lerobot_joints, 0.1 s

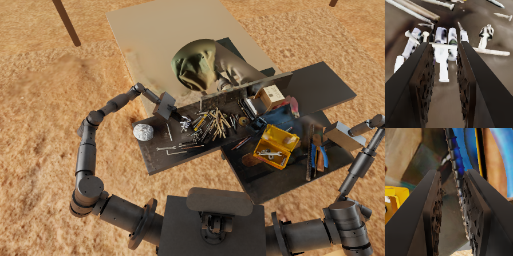R joints 122 -76 -46 -83 29 127 10, 485 -556 142, 11 24 -96, -39 -88 -27, 12. L joints 17 66 12 -35 7 -69 -68, 628 213 48, -12 -70 -70, -99 16 0, 14. Camera -171 41 1240, 53 6 -85, 11 -99 0
{"right_j1.pos": 121.8, "right_j2.pos": -75.7, "right_j3.pos": -45.6, "right_j4.pos": -83.4, "right_j5.pos": 29.4, "right_j6.pos": 126.8, "right_j7.pos": 10.1, "right_grip.pos": 16, "left_j1.pos": 16.5, "left_j2.pos": 65.6, "left_j3.pos": 11.7, "left_j4.pos": -34.5, "left_j5.pos": 7.4, "left_j6.pos": -68.6, "left_j7.pos": -68.2, "left_grip.pos": 18}

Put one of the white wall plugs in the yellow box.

{"right_j1.pos": 121.9, "right_j2.pos": -75.5, "right_j3.pos": -45.6, "right_j4.pos": -83.5, "right_j5.pos": 29.4, "right_j6.pos": 126.8, "right_j7.pos": 10.1, "right_grip.pos": 16, "left_j1.pos": 16.6, "left_j2.pos": 66.2, "left_j3.pos": 12.0, "left_j4.pos": -33.4, "left_j5.pos": 7.2, "left_j6.pos": -69.1, "left_j7.pos": -68.0, "left_grip.pos": 19}
